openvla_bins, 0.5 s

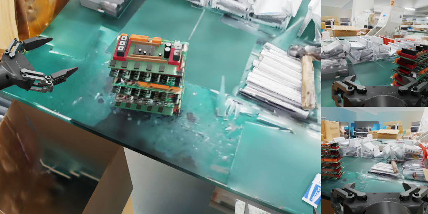R 191 155 599, 10 -67 74, 99 8 -6, 103. L -198 -112 772, 77 -40 50, 62 64 -45, 103. Camera 710, 0 -54 -84

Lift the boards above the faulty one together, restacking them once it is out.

128 128 128 128 128 128 255 149 130 125 134 172 178 255
